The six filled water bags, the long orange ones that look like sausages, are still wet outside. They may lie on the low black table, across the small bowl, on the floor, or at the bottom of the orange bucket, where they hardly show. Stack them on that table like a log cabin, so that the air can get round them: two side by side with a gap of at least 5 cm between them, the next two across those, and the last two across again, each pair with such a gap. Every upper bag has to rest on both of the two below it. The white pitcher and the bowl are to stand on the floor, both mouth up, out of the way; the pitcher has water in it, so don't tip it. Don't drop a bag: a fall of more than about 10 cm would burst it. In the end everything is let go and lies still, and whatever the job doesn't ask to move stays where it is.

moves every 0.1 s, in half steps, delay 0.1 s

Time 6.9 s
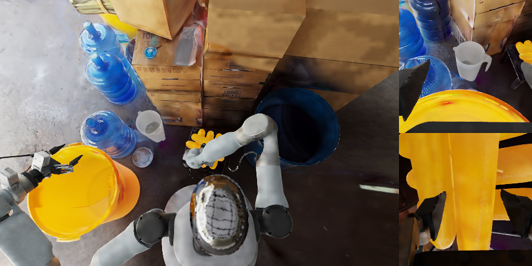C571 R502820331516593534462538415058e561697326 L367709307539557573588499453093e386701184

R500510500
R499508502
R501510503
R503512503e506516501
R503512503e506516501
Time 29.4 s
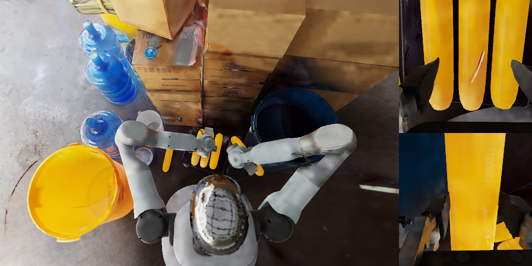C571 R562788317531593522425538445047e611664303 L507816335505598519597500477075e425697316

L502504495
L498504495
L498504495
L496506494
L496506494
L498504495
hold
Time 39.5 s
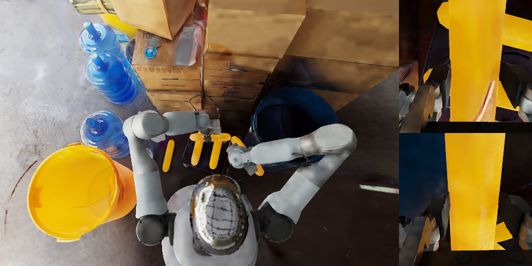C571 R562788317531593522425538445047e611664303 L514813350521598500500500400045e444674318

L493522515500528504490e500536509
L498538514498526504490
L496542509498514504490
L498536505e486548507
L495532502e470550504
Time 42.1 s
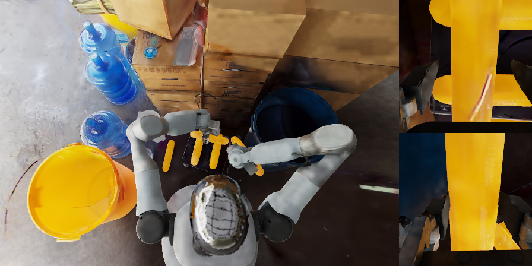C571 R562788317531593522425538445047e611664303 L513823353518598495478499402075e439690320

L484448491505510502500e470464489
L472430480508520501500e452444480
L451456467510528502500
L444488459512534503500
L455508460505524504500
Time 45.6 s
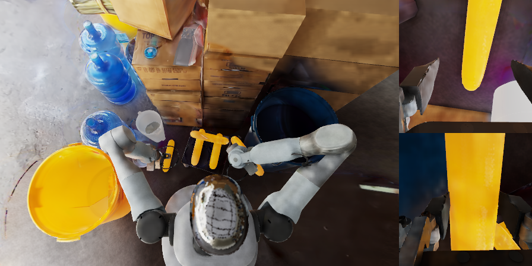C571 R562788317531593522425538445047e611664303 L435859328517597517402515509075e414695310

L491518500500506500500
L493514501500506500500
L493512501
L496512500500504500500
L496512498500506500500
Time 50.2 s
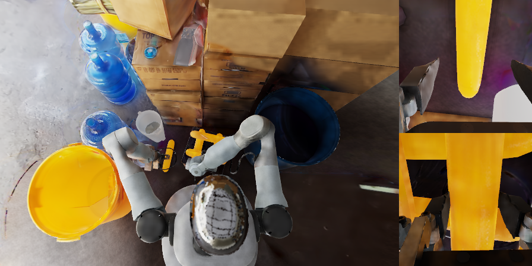C571 R504826323515592535479538410047e559700326 L433864329518597517402515516075e414701311

R504512502
R504508500
R504506500
R504506502
R504504500
R506504501
R504504500
R504502500
R504502500
R504502500
R503498499498500499530
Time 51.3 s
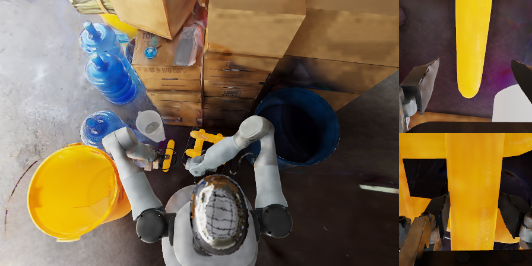C571 R504827323514592535478538410047e559701326 L433864329518597517402515516075e414701311

R503494497500500500530
R499482493500500500527
R498474486500500500512
R490462482
R488458479
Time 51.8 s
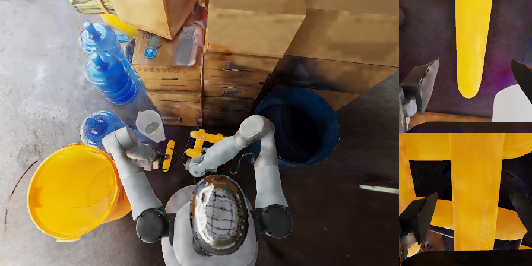C571 R505823323515592536478539410075e559698326 L433864329518597517402515516075e414701311

R500428480498504504500
R517402481496510505500
R544392496499518502500
R562398504503524499500
R571402508506524496500
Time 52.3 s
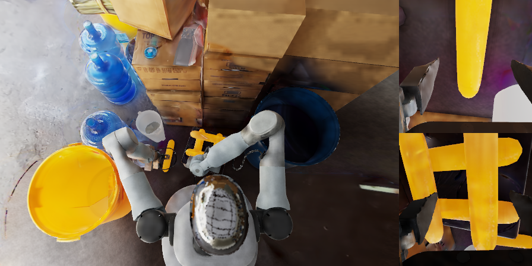C571 R511804320519593533468537413075e565682325 L433864329518597517402515516075e414701311

R573404509506524496500e537384462
R575406508505524494500e533378451
R582404513509524491500
R582406509509524491500
R581408506508524493500
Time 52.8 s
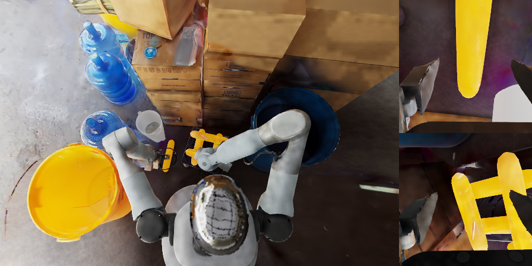C571 R530780322532589532452544424075e576656314 L433864329518597517402515516075e414701311

R580408503508524493500e532392416
R581408501509524491500e522388402
R582402502509522489500
R580406499509522491500
R570416496507520494500e527430398
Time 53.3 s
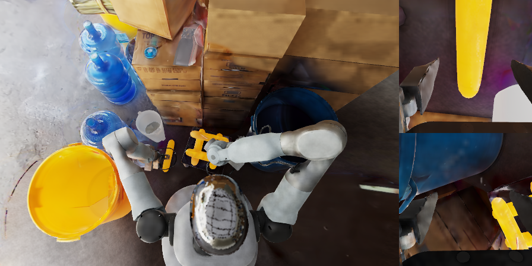C571 R551757322545584530441553439075e584634295 L433864329518597517402515516075e414701311

R562424495505516494500e514436397
R537454497504510495500
R512486497
R502502495
R500502496
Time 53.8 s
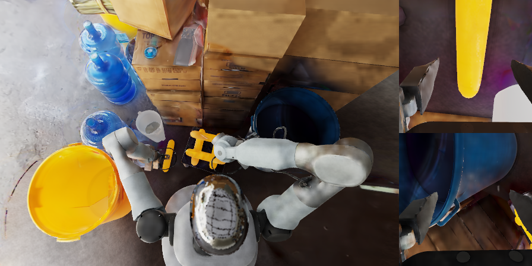C571 R560745322551581528438557447075e588624280 L433864329518597517402515516075e414701311

R500502496
R500502496
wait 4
L505528509
L510556518
L513566519
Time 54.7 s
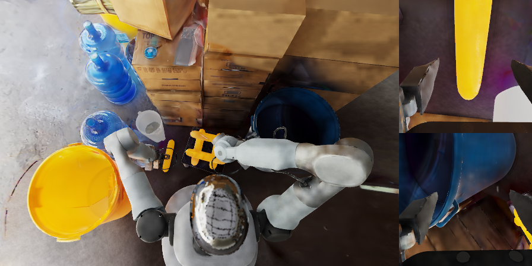C571 R560745322551581528438557447075e588624280 L433868329518597517402515516075e415704311

L507546519
L506538516
L506538516
L508536512
L504528511
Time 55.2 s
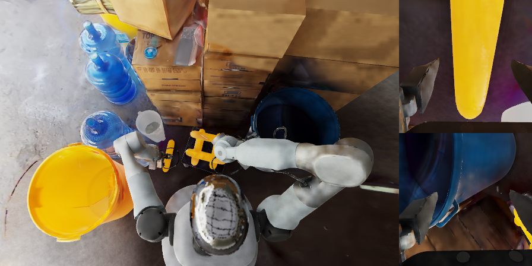C571 R560745322551582528438557447075e588624280 L436879333518597517402515516075e420716311

L502522510
L504518506
L504514506e518514504
L504512506e518512504
L500512504
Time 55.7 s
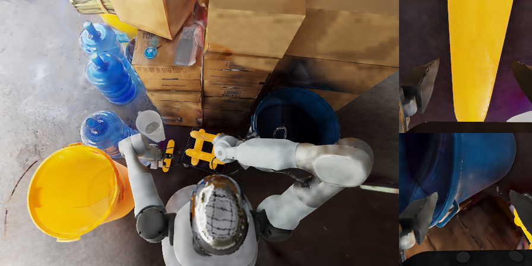C571 R560745322551582528438557447075e588624280 L437884334518597517402515516075e422721311

L497510503
L499510502
L503508503
L504506502
hold
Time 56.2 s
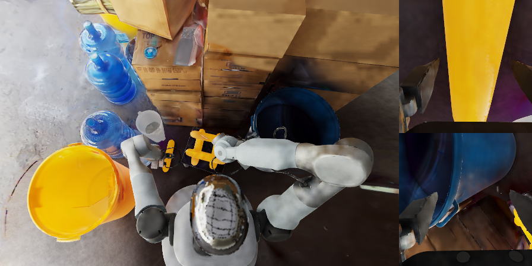C571 R560745322551582528438557447075e588624280 L437887335518597517402515516075e424724311

hold
hold
hold
L500500500500500500460
L500498500500500500460
L500498500500500500460
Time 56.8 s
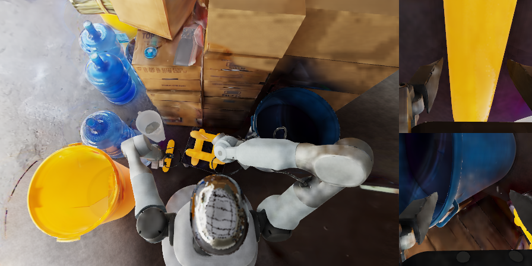C571 R560745322551582528438557447075e588624280 L437887335518597517402515516059e424724311

L500498500500500500460
L499492502500500500460
L499484502500500500460
L496464509502500501460
L489446519
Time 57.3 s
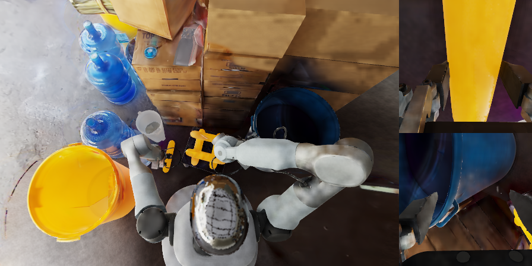C571 R560745322551582528438557447075e588624280 L438885334518597516402515516048e424721312

L505422518
L525406509499502502490
L552400506497506501490e517400521
L564404509497508503490
L558400517497506503490
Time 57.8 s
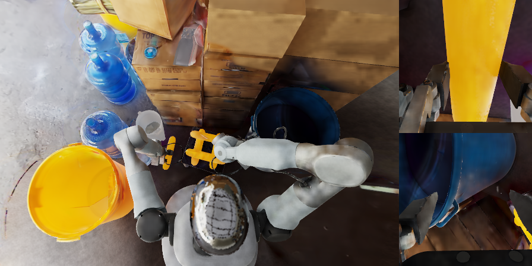C571 R560745322551582528438557447075e588624280 L443865337516598515402513518048e424702315

L547396523497504503490
L537392530500502504490
L539390531e493406481
L542392528501502503490e487412476
L540392527503500503490
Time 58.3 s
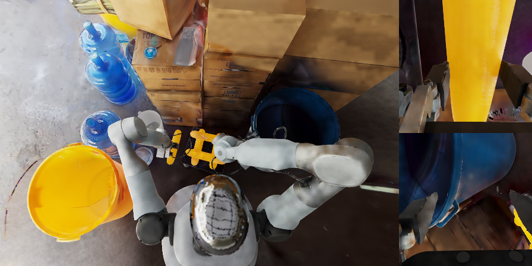C571 R560745322551582528438557447075e588624280 L453840341513598512403510520048e428679315

L549392527
L554394522
L567406513504502500490e499440473
L576414511e496452476
L592424500
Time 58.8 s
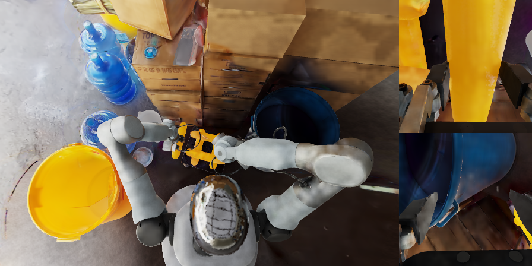C571 R560745322551582528438557447075e588624279 L466816345511598514402508520048e429661309

L595428499504502495490
L596430497506502496490e507472485
L591430493e499478487
L587436491504502495490
L578442493504502495490
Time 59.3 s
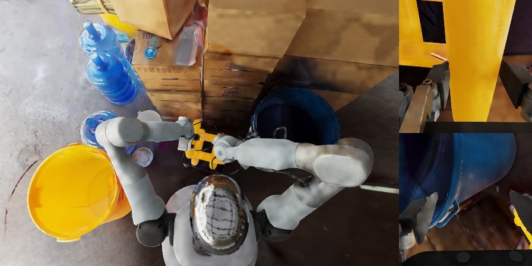C571 R560745322551582528438557447075e588624279 L489800343513598515403510520048e431654306

L542466499e499494497
L515484507e489504500
L499496508
L499496506
L501496507
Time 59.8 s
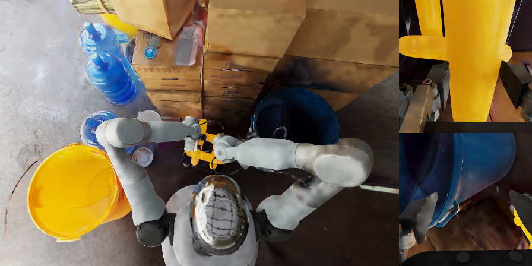C571 R560745322551582528438557447075e588624279 L496794342514598516403511521048e432652305

L499496506
L499496506
L500496504
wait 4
L529506494
L558512484499502497490
L550512481e501534522
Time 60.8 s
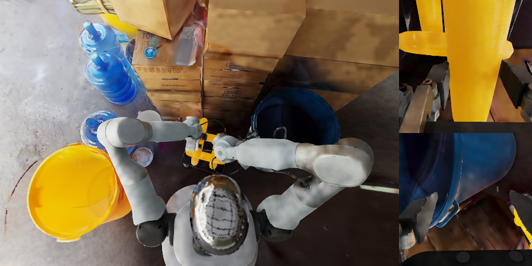C571 R560745322551582528438557447075e588624279 L499794342514597517403511521048e433653306

L544518480e491546525
L552524482499500497490
L575528470499502493490
L545518479e503542521
L540526481e496556523
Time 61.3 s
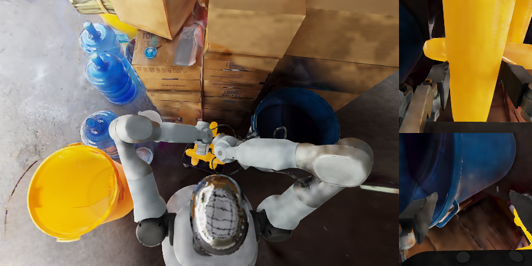C571 R560745322551582528438557447075e588624279 L513799338517597517403514522048e438662312

L548536482497500497490
L561540473495502496490
L542528480
L520532489e491560516
L507536494e476570513
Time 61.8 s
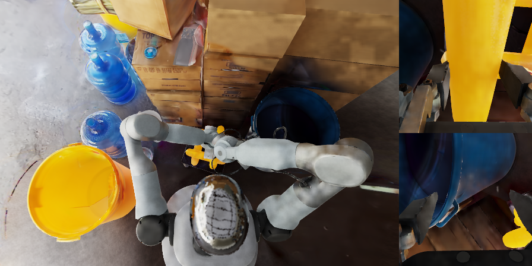C571 R560745322551582528438557447075e588624279 L523806335519597516404515522048e441673317

L504538491
L507528494
L506522496e489542504
L503522493e483546503
L504518491
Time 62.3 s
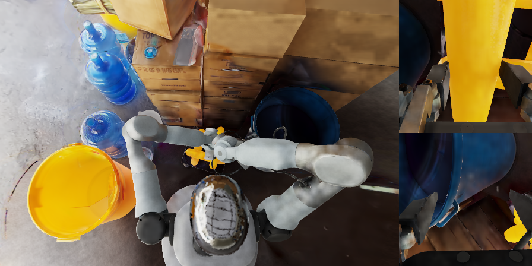C571 R560745322551582528438557447075e588624279 L523813335519597516404515522048e438684319

L506514492
L505512494
L505514494e487536501
L503514493e485542500
L502510490
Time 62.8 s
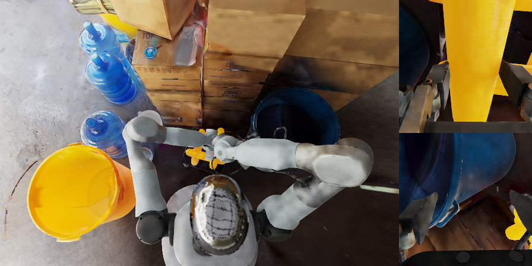C571 R560745322551582528438557447075e588624279 L524816335519597516404515522048e436690319

L504506491
L503504493
L503504493
L503504493
L504504491
L503504493
L503504493
L501502492
L501498494500500500529
L500492496500500500529
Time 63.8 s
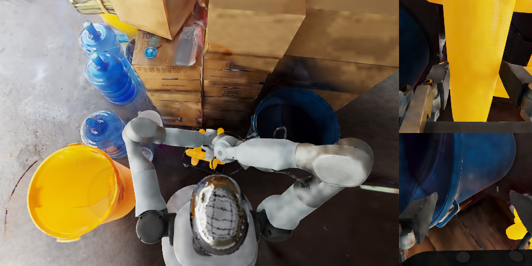C571 R560745322551582528438557447075e588624279 L524816335519597516404515521048e434692319

L496482500500500500526
L490472508502500501511e476500494
L485464513e471498491
L487462509499498502500
L471450502513502501500
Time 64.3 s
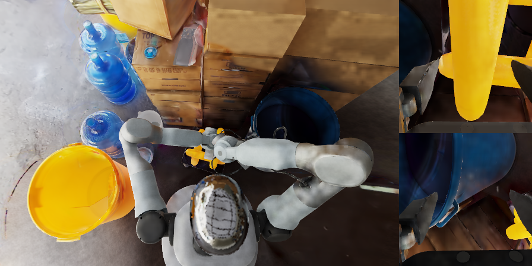C571 R560745322551582528438557447075e588624279 L523810336519597517404516522075e430691317

L454438499525508498500
L444452479529516498500
L445466475530520496500
L443470472528526495500
L436464477527526495500
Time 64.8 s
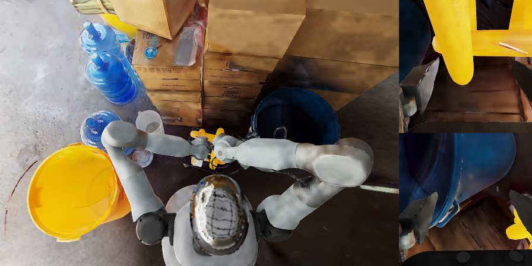C571 R560745322551582528438557447075e588624279 L514799336525590535407513534075e419683312

L424454483522528495500
L414448485520532496500
L402440493514528498500
L397438490505526498500
L397430495501520498500
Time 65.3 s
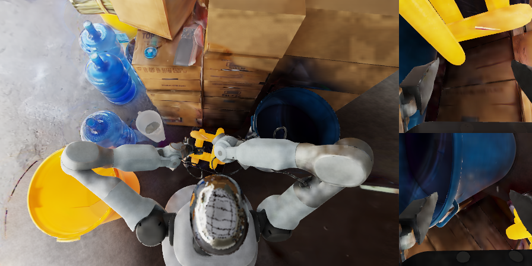C571 R560745322551582528438557447075e588624279 L494785333542580542423508563075e391674284

L396430497496514500500
L401428497492508499500
L399426500489504500500
L401426495487500499500
L401424495487498499500e500466412
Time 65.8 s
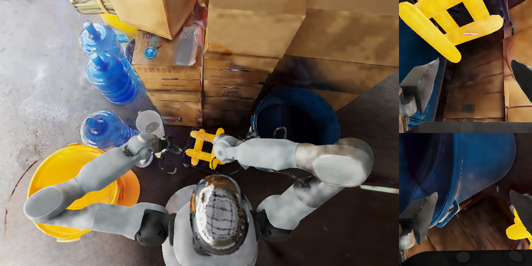C571 R560745322551582528438557447075e588624279 L471769329548583530431514571075e374676249

L403426491487494499500e523408429
L387424488487492505500e537386429
L388426486488488503500
L397428480488488503500
L401428477490486502500e563398443
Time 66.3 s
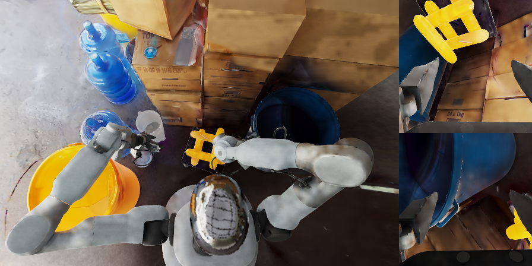C571 R560745322551582528438557447075e588624279 L446749323548586519429524567075e379659229

L399428476491484505500e575392451
L399428472489482504500
L401428471492482503500
L401428471494480504500e583422472
L404428470494480504500e596412487
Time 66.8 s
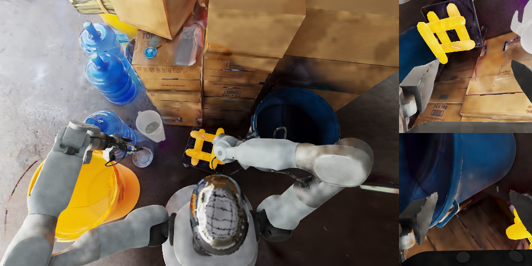C571 R560745322551582528438557447075e588624279 L423730315544588517422529555075e394640217

L410436470494480504500
L420446473497480503500
L454468486499488502500e543468502
L479488497e532474512
L495504498
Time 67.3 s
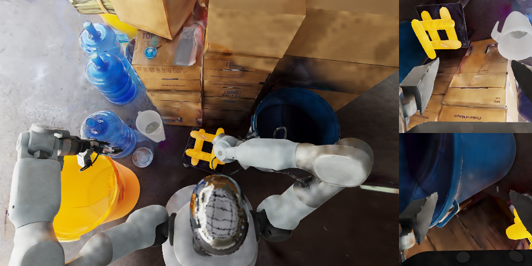C571 R560745322551582528438557447075e588624279 L407717309540589519415529544075e409627214

L496504498
hold
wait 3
L489504504502498501500e496504500
L460518510504492500500e477516498
L417542517507482499500e453534496
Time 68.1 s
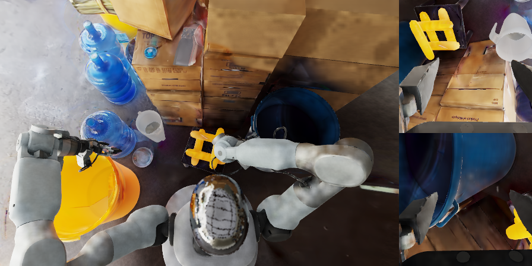C571 R560745322551582528438557447075e588624279 L405718309540590520414528543075e409627215

L375570518510472498500e432554495
L345604513510466498500e418572498
L327644499504460500500e410592501
L323688479497458501500e406610508
L335726458492458503500e409624516
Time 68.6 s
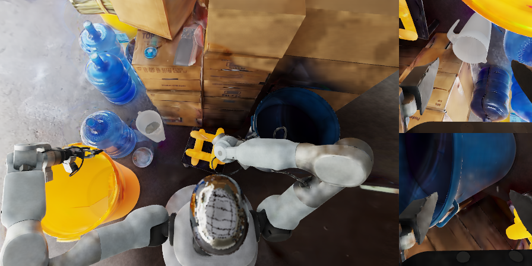C571 R560745322551582528438557447075e588624279 L370745312532588535406527519075e391645216

L354758434484462506500e417636524
L386778413476468509500e428644533
L416782398471476511500e442648542
L447772390467484514500e458646549
L470746392467492516500e474636552
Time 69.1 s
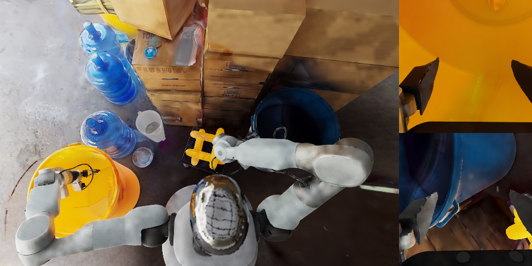C571 R560745322551582528438557447075e588624279 L341812292515595525403519488075e373679223

L486712401468500516500e487624553
L491674417473506516500e497608549
L494632436477508516500e503586543
L495592454483508512500e505562533
L497552477492506507500e504536520
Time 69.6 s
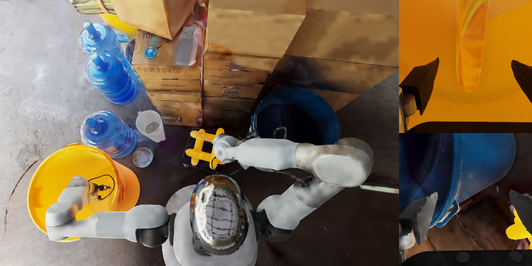C571 R560745322551582528438557447075e588624279 L339859271502600502401503487075e370706235

L494518493e501512507
L495502498
hold
hold
hold
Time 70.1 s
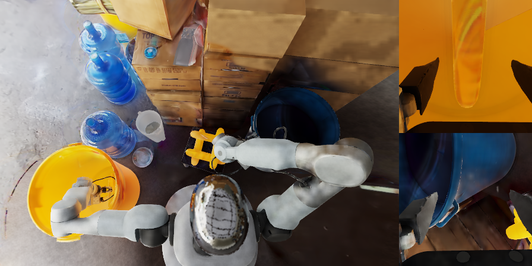C571 R560745322551582528438557447075e588624279 L338863269500600499401500489075e371711237

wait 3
L503528503500500500506
L507558508500500500506
L515572507498500499505
L506550501
L494538495
L492538494
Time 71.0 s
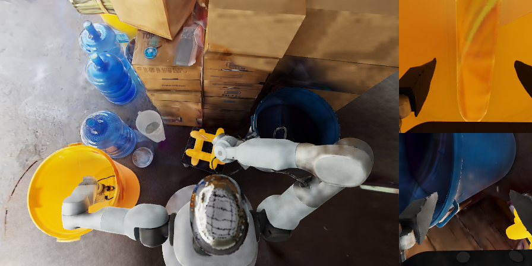C571 R560745322551582528438557447075e588624279 L340875271500600500401500489081e373721242

L502540495
L502532496
L496524494
L498520495
L500516496
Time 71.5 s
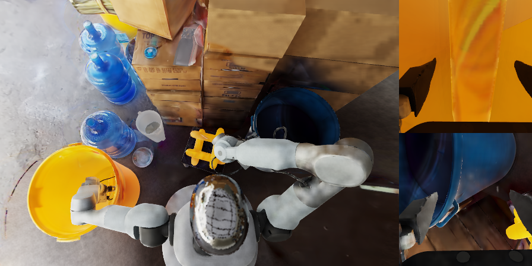C571 R560745322551582528438557447075e588624279 L339882271500600499401499489081e376729245

L502514496
L502512496
L502512495
L502514495
L502512495
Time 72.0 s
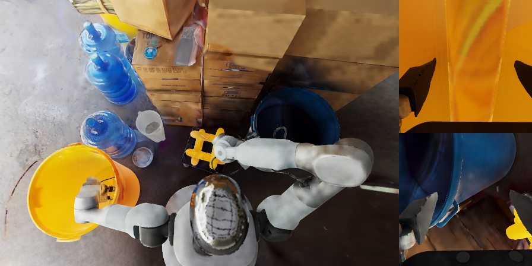C571 R560745322551582528438557447075e588624279 L339885271499600499401499489081e378732246

L503508497
L502502496
L503502497
L504502495
L504502495
L503502497
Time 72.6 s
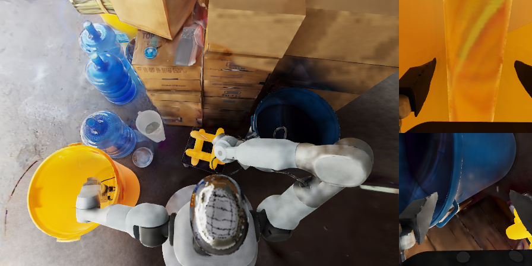C571 R560745322551582528438557447075e588624279 L339886271499600499401499489081e378734246

hold
hold
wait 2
L500500500500500500460
L500500500500500500460
L500498500500500500460
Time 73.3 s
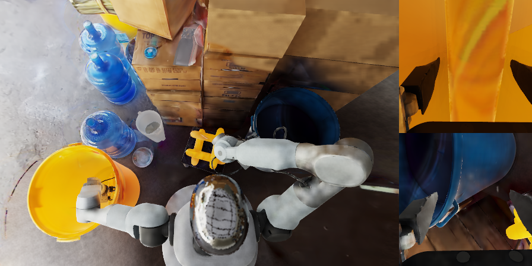C571 R560745322551582528438557447075e588624279 L339887271500600499401500489064e378734246

L500498500500500500460
L496490500499500502460
L493484501499500502460
L490460507502500501460
L483440512504498502460
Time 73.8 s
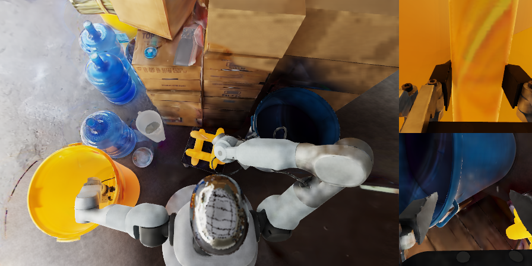C571 R560745322551582528438557447075e588624279 L340885270500600499401500489043e377730245

L490412502502494505460
L505396494499492506490
L527386493499484508490
L537386501500476511490
L543384513501474512490
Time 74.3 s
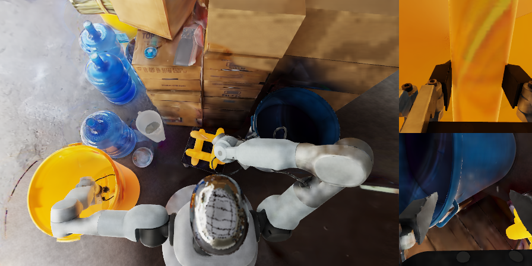C571 R560745322551582528438557447075e588624279 L338861268491600497403491478043e370708236

L538382522501472512490
L532380530503472512490
L531382534502474514490
L529382533503476512490
L529382533506478511490
